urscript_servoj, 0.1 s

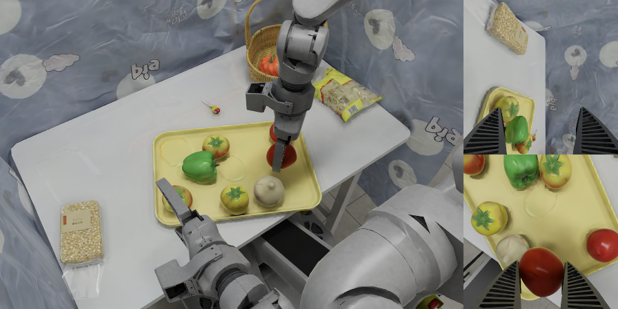R joints 33 -27 -127 -110 161 -46 -45, 381 -61 111, 0 0 -100, 60 -80 0, 72. L joints 154 -17 -12 -163 -97 22 25, 361 248 185, 93 -3 -38, 38 0 93, 119. Camera -46 379 906, 50 -34 -80, -56 -83 0
servoj([0.5716, -0.4766, -2.2181, -1.9205, 2.8078, -0.8116, -0.7835]) # right
rq_move(102) # right
servoj([2.6816, -0.3016, -0.2132, -2.8392, -1.6873, 0.3764, 0.4355]) # left
rq_move(2) # left

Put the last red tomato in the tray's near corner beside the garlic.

servoj([0.6093, -0.5179, -2.2580, -2.0679, 2.7962, -0.7283, -0.7896]) # right
rq_move(113) # right
